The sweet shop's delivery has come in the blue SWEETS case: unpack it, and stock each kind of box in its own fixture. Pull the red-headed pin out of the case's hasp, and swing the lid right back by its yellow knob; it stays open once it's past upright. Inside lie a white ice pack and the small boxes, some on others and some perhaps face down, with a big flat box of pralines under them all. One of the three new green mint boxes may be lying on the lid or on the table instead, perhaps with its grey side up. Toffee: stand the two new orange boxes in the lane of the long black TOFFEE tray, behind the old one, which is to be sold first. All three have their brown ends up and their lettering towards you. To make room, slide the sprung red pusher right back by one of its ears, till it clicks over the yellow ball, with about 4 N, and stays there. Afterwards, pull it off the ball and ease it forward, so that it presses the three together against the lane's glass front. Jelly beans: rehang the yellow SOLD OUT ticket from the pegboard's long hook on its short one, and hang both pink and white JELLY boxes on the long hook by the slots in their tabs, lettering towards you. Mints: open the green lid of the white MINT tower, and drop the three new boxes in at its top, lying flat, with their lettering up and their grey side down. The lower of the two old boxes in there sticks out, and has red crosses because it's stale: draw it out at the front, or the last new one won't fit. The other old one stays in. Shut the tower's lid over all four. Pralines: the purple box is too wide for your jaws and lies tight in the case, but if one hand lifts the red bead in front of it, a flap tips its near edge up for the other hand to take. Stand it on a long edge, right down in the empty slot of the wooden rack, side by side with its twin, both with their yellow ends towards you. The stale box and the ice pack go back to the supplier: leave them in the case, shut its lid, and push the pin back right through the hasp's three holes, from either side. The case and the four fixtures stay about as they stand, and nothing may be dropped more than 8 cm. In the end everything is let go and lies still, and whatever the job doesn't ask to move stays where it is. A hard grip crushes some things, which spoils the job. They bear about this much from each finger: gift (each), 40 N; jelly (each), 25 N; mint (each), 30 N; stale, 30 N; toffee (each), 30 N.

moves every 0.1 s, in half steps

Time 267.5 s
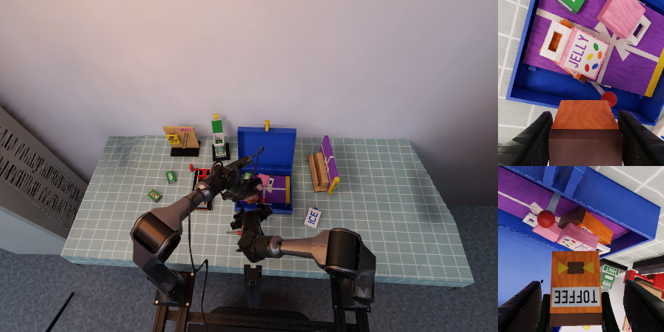C559 R496737351498560580409533473057 L495736362529594517590467527043

R508488491
R508492496
R508492498
R507494500
R507492500
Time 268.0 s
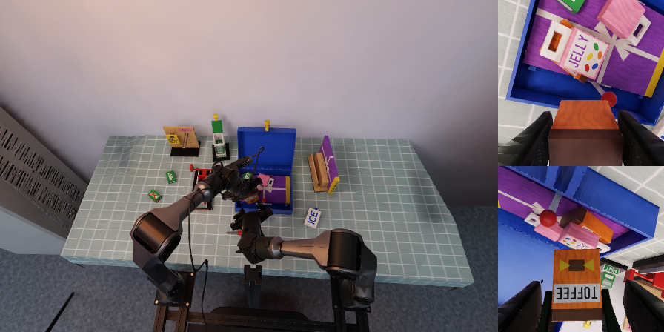C559 R496736350498560580409533474057 L495736362529594517590467527043

R507494500
R504496501
hold
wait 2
L491498499502502501500
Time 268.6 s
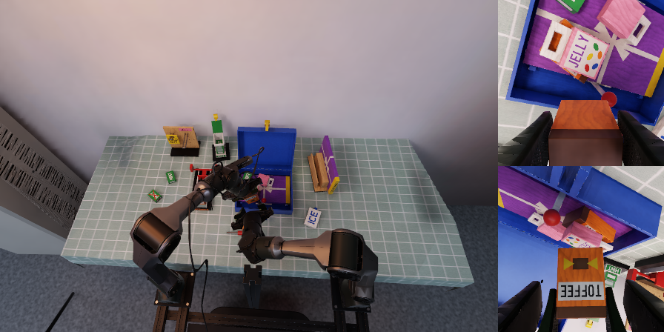C559 R497735350499560580409533474057 L495736362529594517590467527043

L482494498503506502500
R501500503499502504524 L459488506509514508500
R503502507498506506524 L439482514513520513500
R503502509498514513513 L424484526514522519500
